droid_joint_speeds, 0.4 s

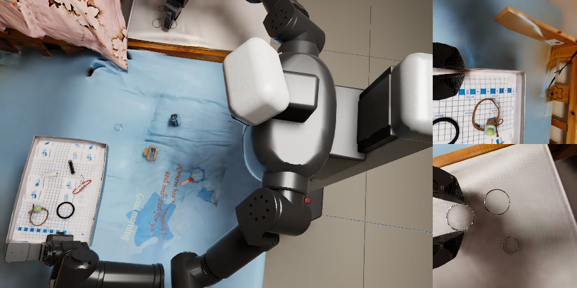R joints -42 -60 31 -62 -92 69 -27, 467 -552 128, 24 -9 -97, -34 -94 0, 44. L joints -47 38 -8 -78 62 77 26, 648 410 275, 64 4 -77, 9 -100 2, 3. Camera 137 279 1263, 4 -26 -96, -99 -16 0

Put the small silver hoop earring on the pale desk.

[0.05, -0.02, -0.02, -0.05, -0.04, -0.03, -0.02, 0.40, 0.00, 0.00, 0.00, 0.00, 0.00, 0.00, 0.00, 1.00]
